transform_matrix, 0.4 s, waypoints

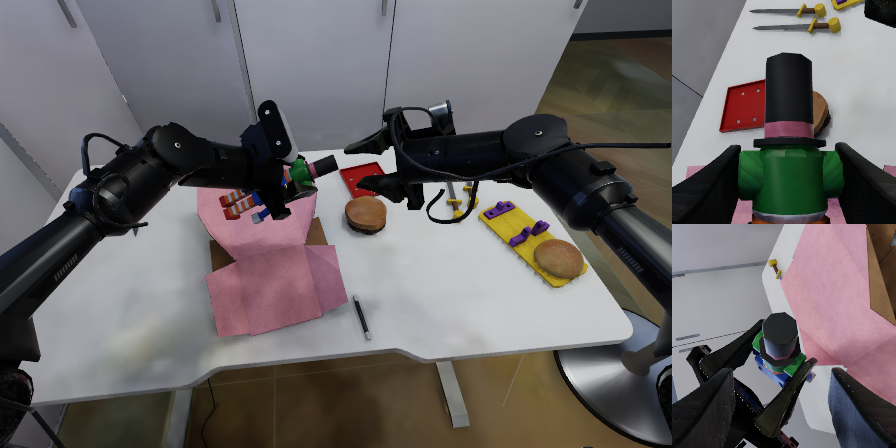R 378 -74 281, 47 77 -43, -28 -32 -90, 50. L 406 15 242, 48 -65 -58, -87 -28 -41, 49. Camera -15 -10 607, 65 -5 -76, -7 -100 0
right matrix: 0.833 -0.284 0.474 0.378 -0.549 -0.325 0.770 -0.074 -0.065 -0.902 -0.426 0.281; gripper: 0.050
left matrix: -0.100 -0.869 0.485 0.406 -0.703 -0.284 -0.652 0.015 0.704 -0.406 -0.582 0.242; gripper: 0.049

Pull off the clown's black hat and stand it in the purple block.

right matrix: 0.836 -0.262 0.482 0.414 -0.545 -0.305 0.781 -0.030 -0.057 -0.916 -0.398 0.254
left matrix: -0.100 -0.869 0.484 0.406 -0.703 -0.283 -0.653 0.015 0.705 -0.406 -0.582 0.242; gripper: 0.007
